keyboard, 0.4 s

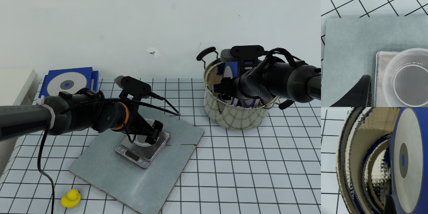R 185 484 489, -1 76 65, 100 -1 2, 47. L -66 519 408, 29 81 51, 85 1 -52, 98. Camera 620, -2 75 67, 100 3 0

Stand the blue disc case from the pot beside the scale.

R> f2 w2 x5 L> a22 r25 w36 i15 e3 j1
